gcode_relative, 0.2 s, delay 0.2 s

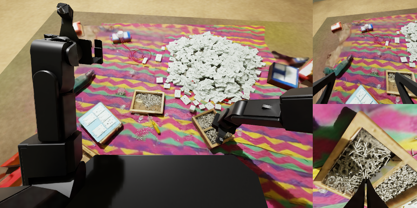R 458 -286 63, 1 1 -100, 49 87 1, 3. L 604 266 446, 83 9 -55, 1 -99 -15, 99. Base. Camera 219 24 751, 49 1 -87, 0 -100 -1

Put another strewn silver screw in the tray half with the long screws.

T1 G91 G1 X0.0 Y-1.5 Z-1.9 A-0.2 B0.1 C-0.2 S0.0
T2 G91 G1 X0.0 Y0.0 Z0.0 A0.0 B0.0 C0.0 S99.3
